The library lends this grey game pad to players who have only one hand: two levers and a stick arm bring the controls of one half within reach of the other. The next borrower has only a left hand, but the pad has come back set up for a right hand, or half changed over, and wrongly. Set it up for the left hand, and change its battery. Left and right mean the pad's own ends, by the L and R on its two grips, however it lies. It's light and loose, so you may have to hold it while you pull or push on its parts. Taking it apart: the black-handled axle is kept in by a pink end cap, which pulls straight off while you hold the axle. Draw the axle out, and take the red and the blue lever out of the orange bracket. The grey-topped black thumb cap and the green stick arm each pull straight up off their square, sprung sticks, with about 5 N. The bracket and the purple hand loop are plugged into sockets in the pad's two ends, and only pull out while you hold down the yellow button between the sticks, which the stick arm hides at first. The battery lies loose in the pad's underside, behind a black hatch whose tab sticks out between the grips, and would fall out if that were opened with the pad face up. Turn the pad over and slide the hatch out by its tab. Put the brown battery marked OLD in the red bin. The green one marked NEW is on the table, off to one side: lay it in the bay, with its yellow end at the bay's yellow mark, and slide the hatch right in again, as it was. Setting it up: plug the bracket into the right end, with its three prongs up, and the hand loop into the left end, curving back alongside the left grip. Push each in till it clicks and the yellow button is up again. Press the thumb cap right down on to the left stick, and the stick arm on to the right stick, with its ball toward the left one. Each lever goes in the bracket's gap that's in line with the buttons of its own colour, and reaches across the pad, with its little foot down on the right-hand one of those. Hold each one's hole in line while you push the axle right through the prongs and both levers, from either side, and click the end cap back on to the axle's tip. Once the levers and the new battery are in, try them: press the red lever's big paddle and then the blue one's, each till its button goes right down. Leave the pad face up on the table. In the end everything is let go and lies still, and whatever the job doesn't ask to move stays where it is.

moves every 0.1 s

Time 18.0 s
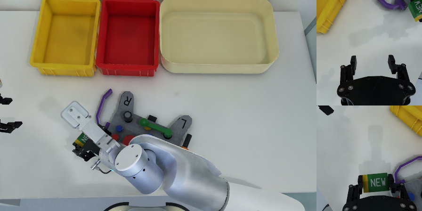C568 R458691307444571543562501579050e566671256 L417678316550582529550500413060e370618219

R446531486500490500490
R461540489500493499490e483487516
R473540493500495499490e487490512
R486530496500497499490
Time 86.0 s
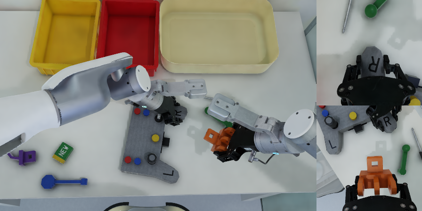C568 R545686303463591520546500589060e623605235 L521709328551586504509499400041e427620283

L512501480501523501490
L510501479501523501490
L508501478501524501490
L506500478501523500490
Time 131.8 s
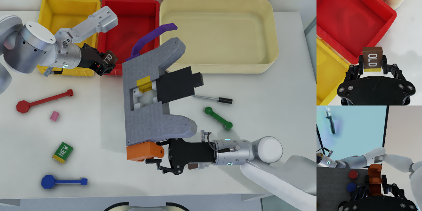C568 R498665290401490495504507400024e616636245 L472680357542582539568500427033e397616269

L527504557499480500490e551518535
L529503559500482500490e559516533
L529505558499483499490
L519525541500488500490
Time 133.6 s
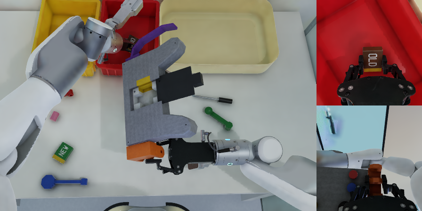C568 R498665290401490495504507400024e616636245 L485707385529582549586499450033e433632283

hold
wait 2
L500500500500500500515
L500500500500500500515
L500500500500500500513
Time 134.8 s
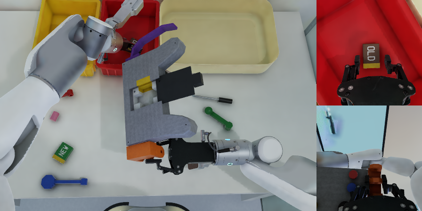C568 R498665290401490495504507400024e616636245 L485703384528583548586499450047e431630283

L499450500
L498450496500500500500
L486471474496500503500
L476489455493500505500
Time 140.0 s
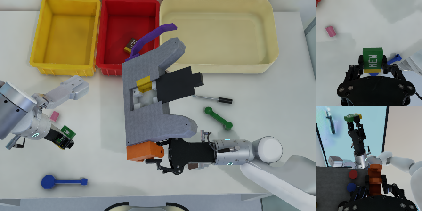C568 R498665290401490495504507400024e616636245 L449685304515598513577497436033e380601247

L534483509515519483490e486514479
L533481509516519483490
L531475509516520486490
L529471508516520489490
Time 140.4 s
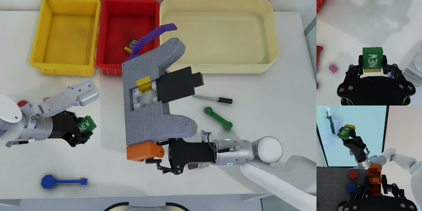C568 R498665290401490495504507400024e616636245 L462676308542587527554500416033e376605240

L525472508517522494490
L519477507517523499490
L516481506517523502490
L514484505518523503490
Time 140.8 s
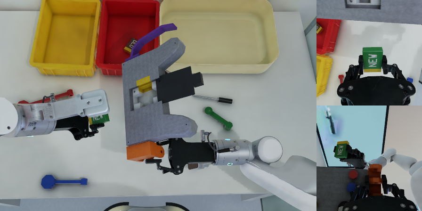C568 R498665290401490495504507400024e616636245 L471667311554578532521523405033e376603239

L514484505518523504490
L514485504518522505490
L513484505518522505490
L513485505517523505490
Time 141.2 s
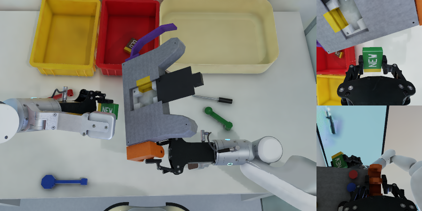C568 R498665290401490495504507400024e616636245 L477660313559573533486549414033e377601240

L513485506518522505490
L513485506518522505490e503500507
L513484505517523504490e504501509
L514483506518522504490
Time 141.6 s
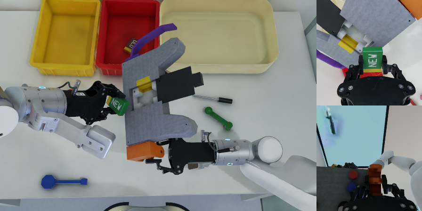C568 R498665290401490495504507400024e616636245 L482654315565569530456567440033e379600244

L513485506518522505490
L514483506518523504490
L513484507517521504490
L513486506516520504490
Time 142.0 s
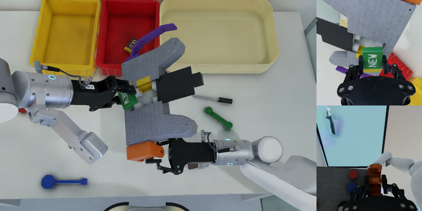C568 R498665290401490495504507400024e616636245 L488648316570567525437574477033e382598248

L513490505513516503490
L511495504510511502490
L509501502505506501490
L507505501
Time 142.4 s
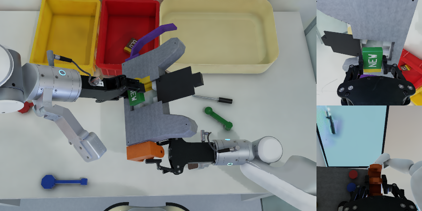C568 R498665290401490495504507400024e616636245 L492647318571566523433574495033e384596252

L504504501
L501501501e499505502
Le499505501
hold
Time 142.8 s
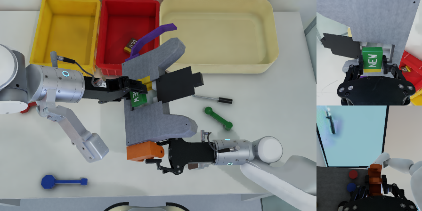C568 R498665290401490495504507400024e616636245 L493648317571566523433574495033e385598253

hold
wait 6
L504505501499499501490
L507510502499498503490
L508511500
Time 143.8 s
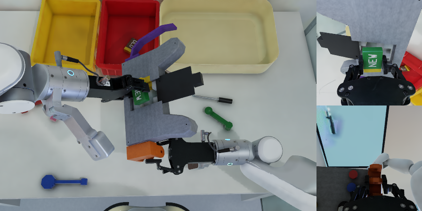C568 R498665290401490495504507400024e616636245 L494649319569568524432573493033e386597254

L506510498
L503508497497501502490
L502506496496503504490
L501504499495504505490
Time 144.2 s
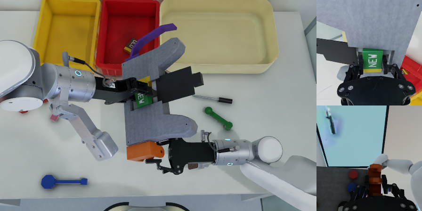C568 R498665290401490495504507400024e616636245 L495652318567571520429570492033e389596257

L502504500494504506490
L503504500494504507490
L503505500494504508490
L502504500495504507490
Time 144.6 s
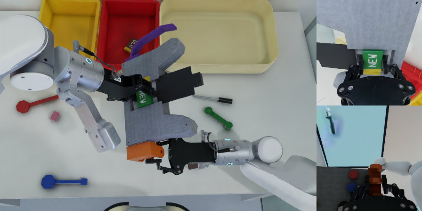C568 R498665290401490495504507400024e616636245 L496653318561579510422562490033e395593262

L502503500496503505490
L501503500497502504490
L501503499498502503490
hold
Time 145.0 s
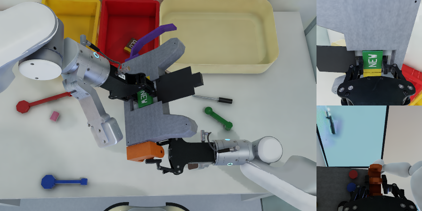C568 R498665290401490495504507400024e616636245 L497654318557582505419557490033e399591265

hold
hold
hold
L502503500
L503505500
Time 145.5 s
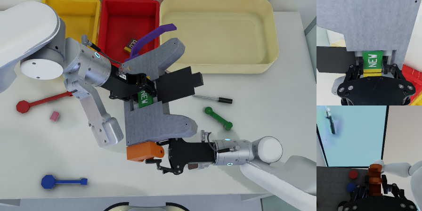C568 R498665290401490495504507400024e616636245 L497654318557582505418557491033e399591265

L503505500
L503504500
L502503500499500500514
L501501500499500500506
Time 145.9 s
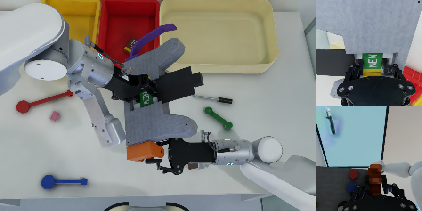C568 R498665290401490495504507400024e616636245 L498655319557582504418557490034e400592266

hold
hold
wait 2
L496494500
L491488499
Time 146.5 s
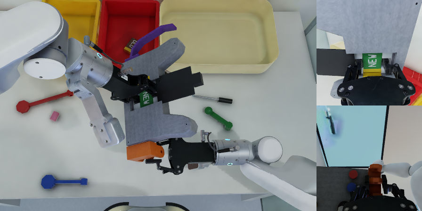C568 R498665290401490495504507400024e616636245 L498655318557582503418557490039e400591266

L489483501
L490483501
L492485501
L493487501
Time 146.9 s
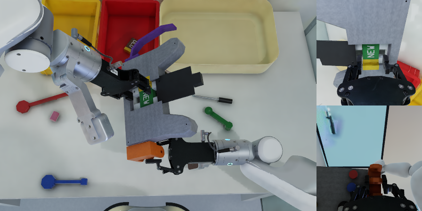C568 R498665290401490495504507400024e616636245 L493650318556582504418556490039e398590263

L496492501
L499496501
L500498500
L500498500
L501498500
L501498500
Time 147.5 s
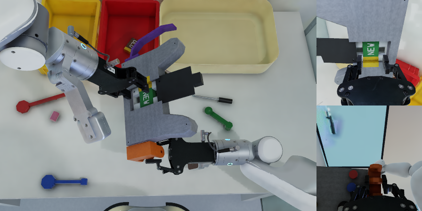C568 R498665290401490495504507400024e616636245 L492648318557582504418557490039e398589263

hold
hold
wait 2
L523488503500500500484
L545477506500500500484
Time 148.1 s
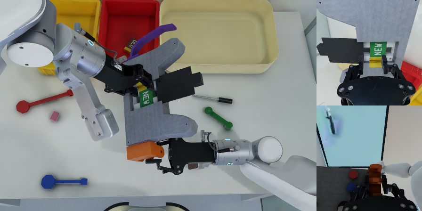C568 R498665290401490495504507400024e616636245 L499645319557582504418557489030e402587265

L555472507501500501475
L554473508500500501482
L553478507500500500481
L550483508501499500490e543499516
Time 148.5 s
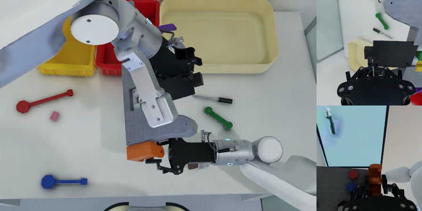C568 R498665290401490495504507400024e616636245 L518635321556582504418556489002e418582272

L534502504e528506513
L521518501
L502517501
L492510499
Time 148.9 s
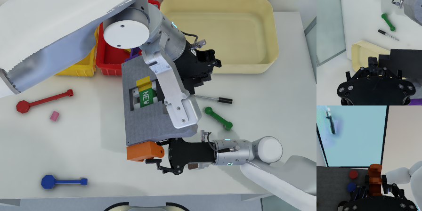C568 R498665290401490495504507400024e616636245 L527638322557582505418557489000e425584275

L487504500
L484504499
L479511498
L476517497
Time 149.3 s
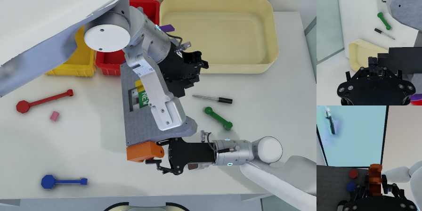C568 R498665290401490495504507400025e616636245 L521640322557582505418557489000e419585273

L476519497
L478517497
L484513497
L490509498
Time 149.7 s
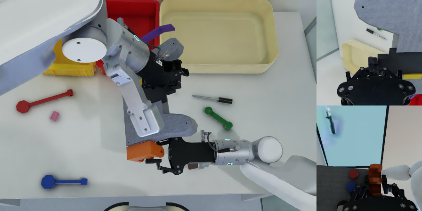C568 R498665290401490495504507400025e616636245 L513645321557582505418557489000e412587272

L494506499
L495506500
L497504500
L498504500
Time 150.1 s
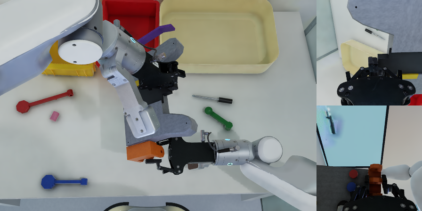C568 R498665290401490495504507400025e616636245 L512646320556582505418557489000e411587271

L499503500
L499502500
L499502500
L499502500
L499502500
L500502500
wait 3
L494485499
L488469499499499500500
R501487505487500499490 L474477501495489498500
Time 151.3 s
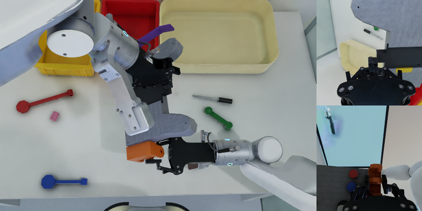C568 R498664291401490496504502400025e616635245 L508640320556583504419556484000e408586269

R502474511474501497490 L464493500491479496500
R503467513473502497490 L458508498488476496500
R504466513474503497490 L460511497488476495500
R504469516474505496490 L461513497488476496500
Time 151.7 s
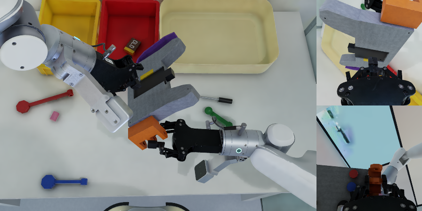C568 R499652297400495505498460408025e619629242 L491644319558581510434554448000e394589259

R505469518474506495490 L461513497488476496500
R506469519475508496490 L461512497488476495500e471520475
R506469521476509496490 L461512497488476495500e473522474
R507475521476510497490 L463512497488476495500
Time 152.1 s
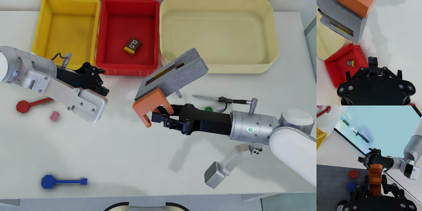C568 R502641307402506518483427434025e622623239 L474650318558579516462545419000e383596248

R507478521477512497490 L462512497488476496500
R507487521476513497490 L461513498487476496514
R507492521477513499490 L461512498488475495506
R507497521478514500490 L461512498488475495507
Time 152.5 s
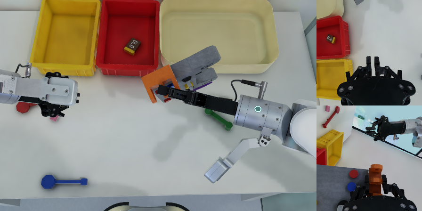C568 R505638317408519534470409470025e622619238 L457656317556580522498528404006e375603237

R507497521478515500490 L461512498488476496500
R506497520478516501490e498502505 L461512499488476496516
R505497520479516502490e497503508 L461512499489475496514
R505500518479516504490 L465511500490478496518
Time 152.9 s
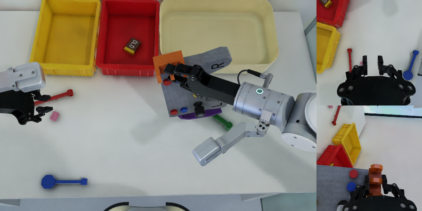C568 R508637325417530547469405507025e622619240 L443662316552581526530511405019e372608228

R505502519479516504490 L471508499491482496511
R505503519480517504490 L477506501494486498511
R505505519481518505490 L483504501496490499506
R504510517481518507490 L492501501498495499500
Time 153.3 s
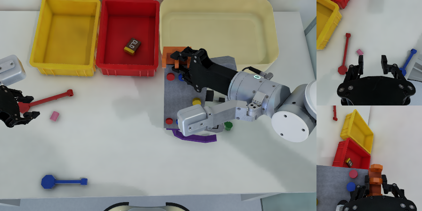C568 R512641334429543557482412544025e620619245 L433665315549582528549500413033e371611223

R504513517481519507490 L497499502
R504519516482519508490 L499498501
R503523514483519509490 L500498501
R504529513482519510490 L500498501
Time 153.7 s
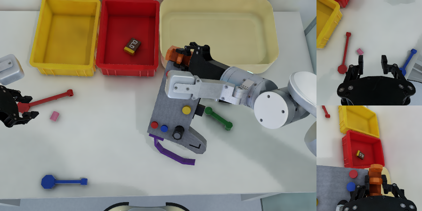C568 R515650341443553563514431571025e615623251 L432666315549582528550499413034e370611223

R503531511483519511490 L500498501
R503535509484520512490e489530507 L500498501
R501538506484519513490e488536504
R500543502484519515490
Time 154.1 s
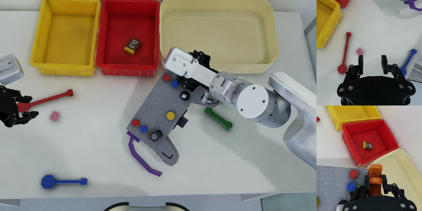C568 R517664345453560565547455576025e611634253 L432665315549582528550500413034e370611223

R500545499485519516490
R500548492485518517490
R499549486486518518490
R498544482488516517490
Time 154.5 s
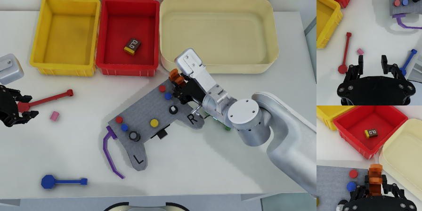C568 R518683342456562565574485565025e608649248 L432665316549582528550500413034e370611223

R497538479490513515490
R497527483493510512490
R497520487495507509490
R497508494498503505490
